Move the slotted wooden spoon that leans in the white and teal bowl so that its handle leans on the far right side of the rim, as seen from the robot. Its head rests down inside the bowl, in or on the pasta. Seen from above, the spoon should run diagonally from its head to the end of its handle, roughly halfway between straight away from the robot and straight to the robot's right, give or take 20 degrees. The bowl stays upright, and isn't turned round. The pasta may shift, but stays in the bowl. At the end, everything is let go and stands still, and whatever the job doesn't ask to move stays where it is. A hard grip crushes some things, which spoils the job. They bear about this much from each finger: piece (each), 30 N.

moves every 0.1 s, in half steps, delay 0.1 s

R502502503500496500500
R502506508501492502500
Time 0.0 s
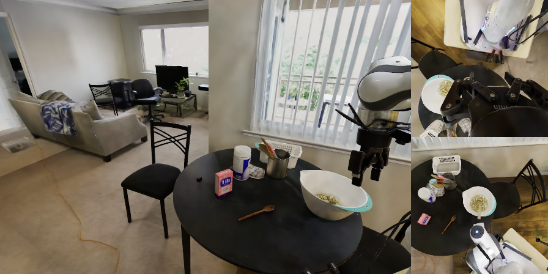C525 R617598370501597476409491460088e629506270

R512520528502470503500
R521536546504450507500
R534558571505422509500
R540574588506404510500
R543584598505392511500
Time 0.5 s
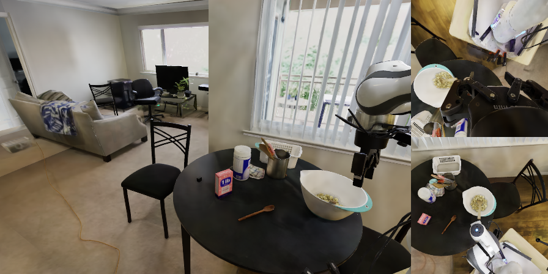C525 R620602376503598480423489437088e631504275

R544588602505386511500
R547590605503384510500
R548586609506382510500
R549586611506382510500
R551586611508382509500
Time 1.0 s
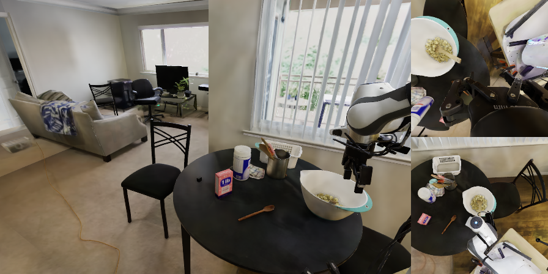C525 R627618392505599488484489402088e634499294

R551590611507382508500
R553594610509382506500
R549592604506390506500
R543590598506396506500
R538578585507414503500
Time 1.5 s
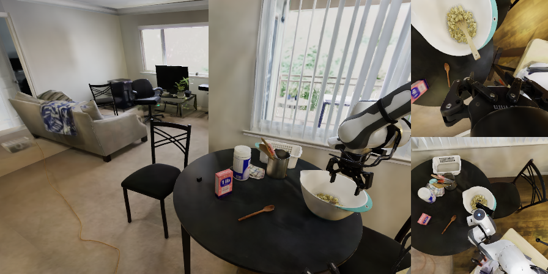C525 R634634408501600497553497415088e629497316

R535566572505430501500
R528546553505452497500
R522530540502468496500
R512514528502482496500
R505504523503490498500
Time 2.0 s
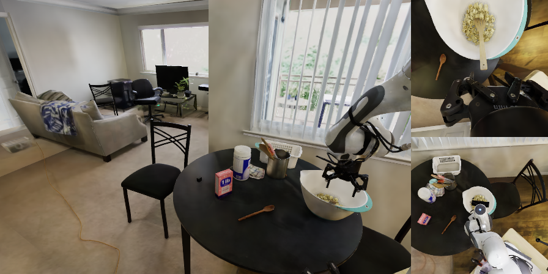C525 R639644416499600499579500438088e618499334

R500500519
R498498515
R497498514
R498498513
R497498511
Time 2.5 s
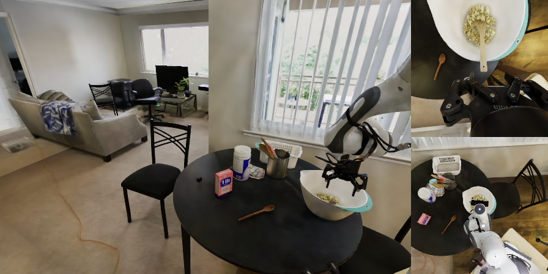C525 R639645418500600499581499442088e617500335

R500500507
R500502504
hold
hold
hold
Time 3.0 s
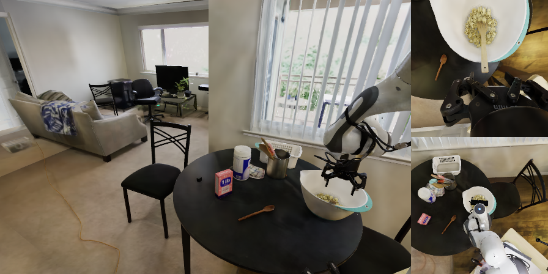C525 R639644419500600500581500442088e617500336

hold
hold
hold
R497508502499500503470
R495518503499500503470
R494548506500498500473
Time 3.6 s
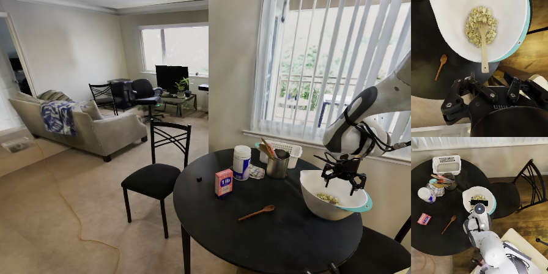C525 R639645419499600500581501442079e616501337

R498576508499496498484
R503590505498496497493
R511594503496496498500
R513572502
R512546504
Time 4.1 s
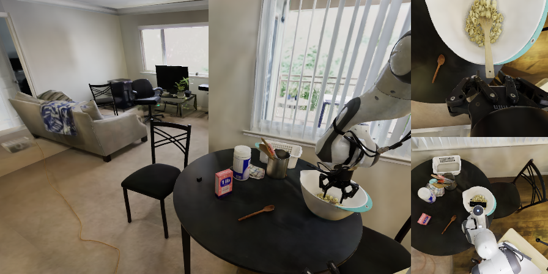C525 R637657420500600500582500442057e615505346

R509520506
R503504510e529502501
R502496508503496501460e531496493
R507492503502498499460
R512490500502500499460
